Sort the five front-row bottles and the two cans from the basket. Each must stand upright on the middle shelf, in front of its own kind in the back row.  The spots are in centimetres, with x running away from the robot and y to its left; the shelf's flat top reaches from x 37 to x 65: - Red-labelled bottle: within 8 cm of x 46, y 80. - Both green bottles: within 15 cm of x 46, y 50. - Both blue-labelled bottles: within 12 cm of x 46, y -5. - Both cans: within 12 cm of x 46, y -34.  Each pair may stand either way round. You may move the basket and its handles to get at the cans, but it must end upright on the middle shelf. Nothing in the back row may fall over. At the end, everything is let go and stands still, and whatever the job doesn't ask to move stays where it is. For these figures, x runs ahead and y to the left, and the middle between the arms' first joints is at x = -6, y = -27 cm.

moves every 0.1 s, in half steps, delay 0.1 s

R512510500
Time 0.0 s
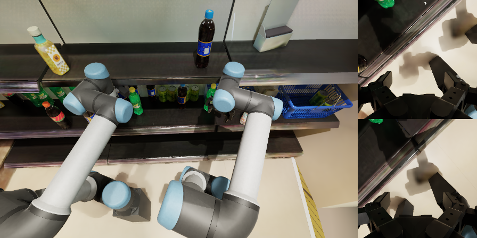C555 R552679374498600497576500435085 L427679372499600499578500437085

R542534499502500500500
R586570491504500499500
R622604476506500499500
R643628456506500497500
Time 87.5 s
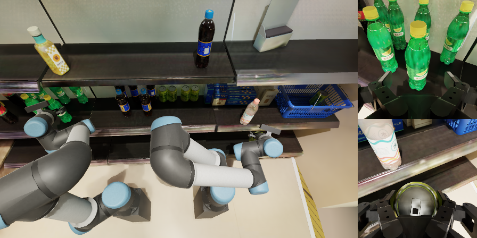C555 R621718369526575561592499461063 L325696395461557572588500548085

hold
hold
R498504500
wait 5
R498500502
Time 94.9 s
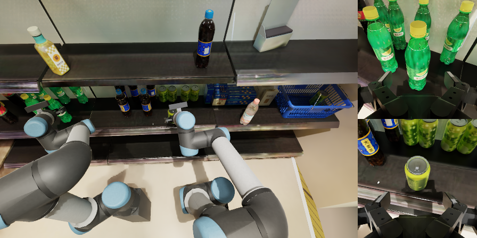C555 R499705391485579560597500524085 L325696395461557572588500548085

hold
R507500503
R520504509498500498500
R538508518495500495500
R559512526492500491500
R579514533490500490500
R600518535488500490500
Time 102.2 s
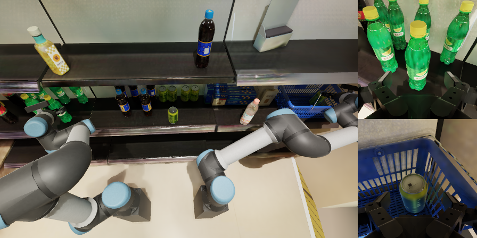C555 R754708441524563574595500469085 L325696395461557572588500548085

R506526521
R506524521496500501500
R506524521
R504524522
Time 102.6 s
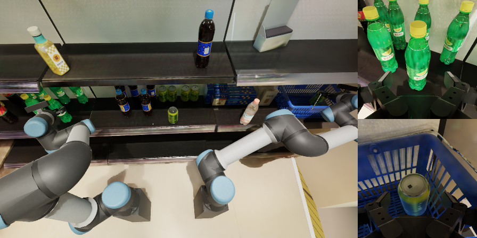C555 R755712445524565573595500469085 L325696395461557572588500548085

R504526522498500500500
R506526521
R506524521496500501500
R506526521
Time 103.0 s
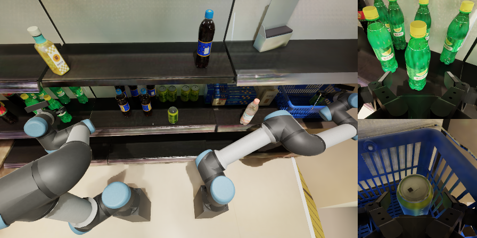C555 R756717449523565572595500469085 L325696395461557572588500548085

R504526522496498501500
R504528522
R502520514
R503514508
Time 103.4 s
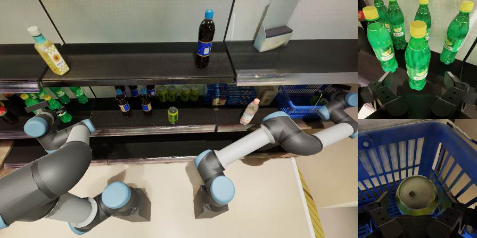C555 R756721453522566572595500470085 L325696395461557572588500548085

R502508502498502500460
R502506502498502500460
R500506500498500502460
R502502498498500500460
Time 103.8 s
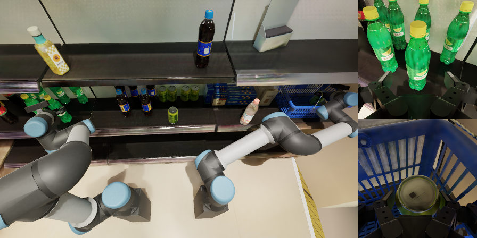C555 R756721453523567571595500470063 L325696395461557572588500548085

R502504498498500500460
R502504498498500500460
R502504498500500500460
R502504498
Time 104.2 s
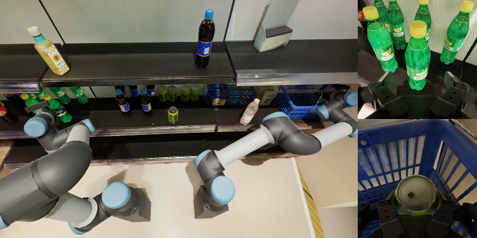C555 R756721453522567571595500470063 L325696395461557572588500548085

R501504496
R501504496
R501504496
R498480480510500498490
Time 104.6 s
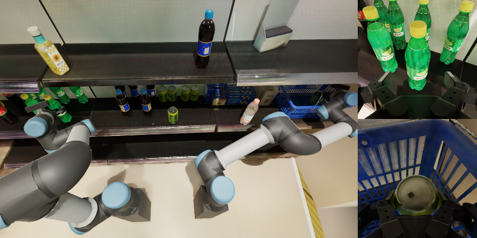C555 R756721453523567571595500470063 L325696395461557572588500548085

R494456465519498495490
R493430450525498491490
R495420450523500490490
R498416445521504492490
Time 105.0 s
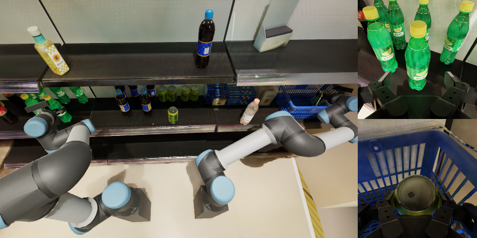C555 R755714447524557579596500471063 L325696395461557572588500548085

R498416443519504493490
R502414441517506493490
R502416441517506493490
R503416438517506493490
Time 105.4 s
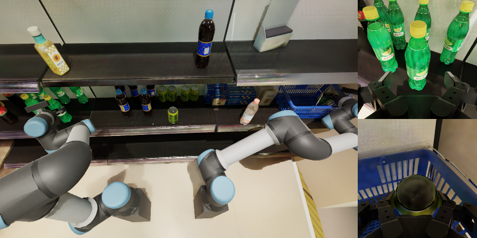C555 R755702437528547583595500468063 L325696395461557572588500548085

R503418438517506491490
R503418437515506491490
R501420437515506491490
R503420435515504493490
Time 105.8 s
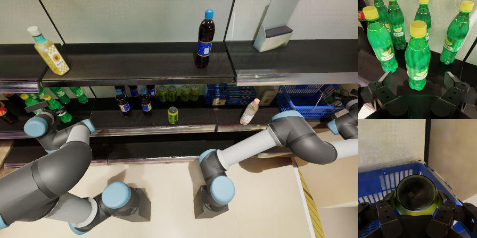C555 R755690426533538586594500465063 L325696395461557572588500548085

R503424435515504493490
R502424431515504493490
R500428431515504493490
R500428429515502493490
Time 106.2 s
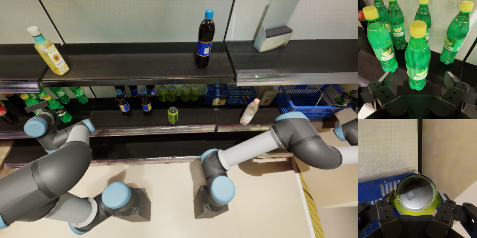C555 R756680415536530589593501462063 L325696395461557572588500548085

R501430429515502495490
R499450451511500496490
R498470476506500497490
R497486496
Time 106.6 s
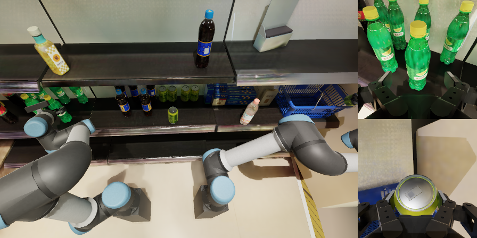C555 R756673406536523590593502462063 L325696395461557572588500548085

R499488496
R500486498
R498488498
R498490498
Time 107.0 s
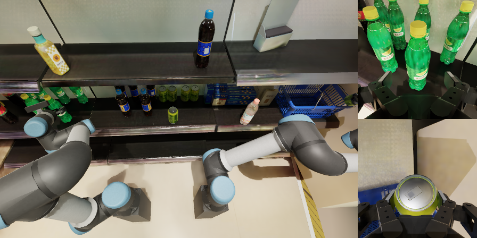C555 R756672406536523590593502462063 L325696395461557572588500548085

R498494498
R500496498
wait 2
R496494499
R485486495498502500490
R466476490494502501490
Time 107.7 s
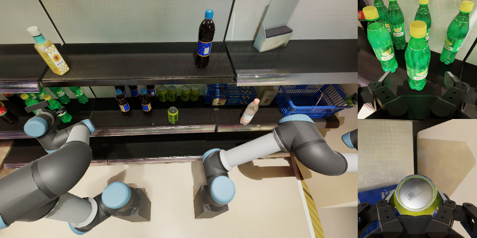C555 R755671406537523590592501462063 L325696395461557572588500548085

R444466484488502502490
R423462479484500501490
R400462473482498501490
R372468468480498502490
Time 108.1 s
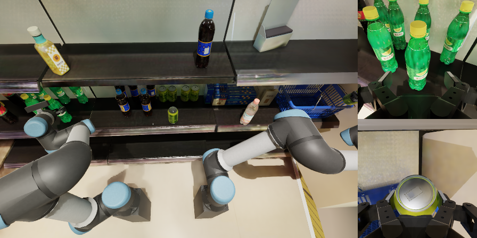C555 R743664402537531588592499462063 L325696395461557572588500548085

R347476462476496504490
R324494458474496505490
R303512456472492505490
R284534453473492507490
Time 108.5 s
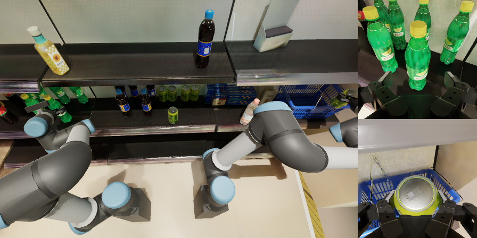C555 R712662395533544583594496465063 L325696395461557572588500548085

R272556451473488507490
R262576451475486507490
R260596453475484507490
R264612455477482508490
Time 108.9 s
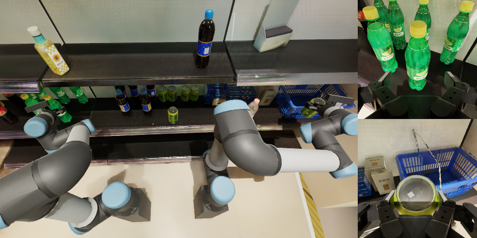C555 R670674387524559577596495474063 L325696395461557572588500548085

R277622457477482510490
R294626460481480509490
R315624466483482507490
R342616471487484506490
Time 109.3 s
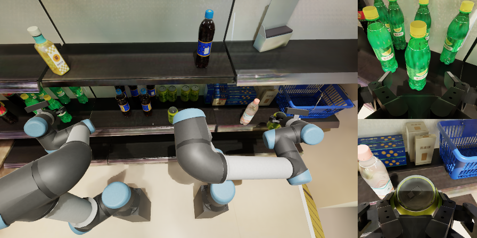C555 R631696379512569571599497486063 L325696395461557572588500548085

R372600476489488506490
R405578482491490506490
R441550490495492505490
R475524496
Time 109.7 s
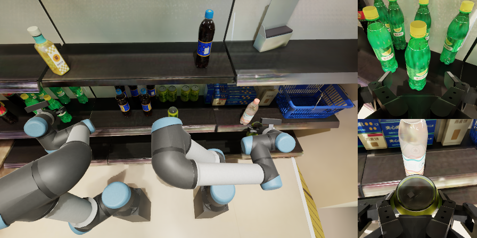C555 R613710376506573568600499492063 L325696395461557572588500548085

R492508499
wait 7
R496502503
R490504510498498500490
R478508524494496501490
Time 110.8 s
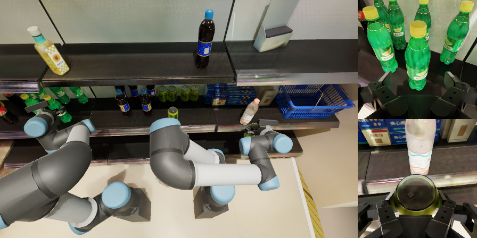C555 R611711376504573568600500493063 L325696395461557572588500548085

R464512539492492499490
R451516554490490500490
R438516562491488497490
R426518572491488497490
